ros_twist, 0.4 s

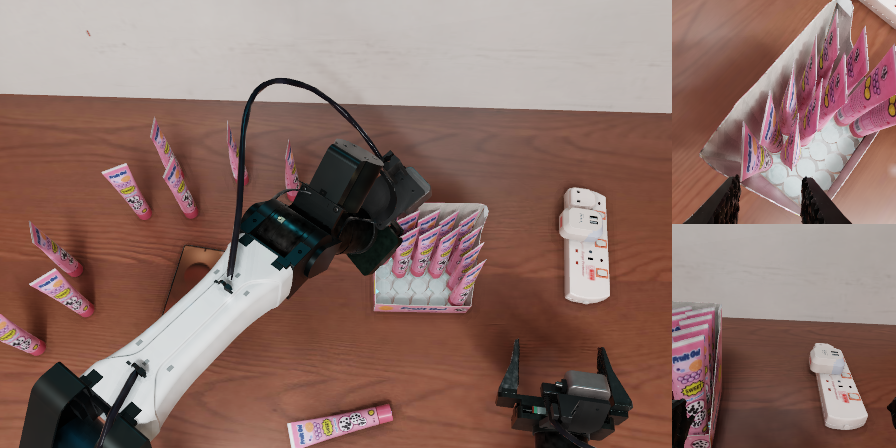R 242 -267 196, 99 -12 -6, -11 -98 15, 96. L 408 -58 204, 42 -51 -75, -78 -63 0, 27. Camera 75 -4 878, 44 2 -90, 4 -100 0

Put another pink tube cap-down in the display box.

right_twist: {linear: {x: 0.000, y: 0.000, z: 0.000}, angular: {x: 0.00, y: 0.00, z: 0.00}}
right_gripper: {position: 0.096}
left_twist: {linear: {x: 0.094, y: 0.097, z: 0.004}, angular: {x: -0.03, y: -0.04, z: 0.45}}
left_gripper: {position: 0.034}
